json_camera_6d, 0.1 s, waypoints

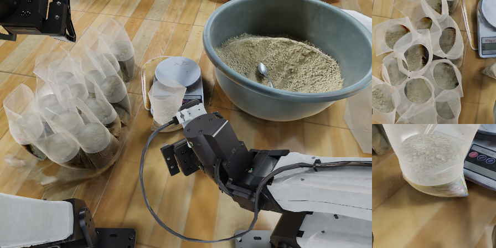R -2 32 558, -41 -26 88, 86 -42 28, 97. L -240 -148 400, 0 14 99, 100 4 -1, 98. Camera 545, -1 -58 -81
{"right": {"position": [-0.002, 0.032, 0.558], "rotation": [-0.296, -0.869, -0.396, 0.865, -0.420, 0.276], "gripper": 0.097}, "left": {"position": [-0.240, -0.148, 0.400], "rotation": [0.037, -0.990, 0.138, 0.999, 0.036, -0.008], "gripper": 0.098}}

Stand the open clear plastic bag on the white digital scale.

{"right": {"position": [-0.005, 0.023, 0.550], "rotation": [-0.254, -0.861, -0.441, 0.871, -0.402, 0.283], "gripper": 0.098}, "left": {"position": [-0.240, -0.148, 0.400], "rotation": [0.037, -0.990, 0.138, 0.999, 0.036, -0.008], "gripper": 0.098}}
